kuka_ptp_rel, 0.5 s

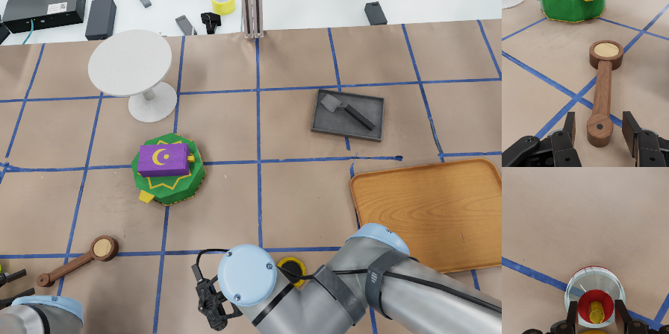R joints 132 -85 129 -135 -91 -73, 225 8 57, 0 0 -100, 90 43 0, 35. L joints 4 -95 -139 -89 62 161, 245 527 57, 51 -68 -53, -80 -60 0, 45. Camera 180 -19 796, 41 4 -91, -2 -100 -5

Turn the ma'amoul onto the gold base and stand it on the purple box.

R: PTP_REL {A1 -14.61, A2 -8.43, A3 6.04, A4 1.81, A5 15.78, A6 -14.57}
R: GRIP(75.5)
L: PTP_REL {A1 0.01, A2 -0.05, A3 -0.08, A4 0.05, A5 -0.03, A6 0.00}
L: GRIP(44.4)
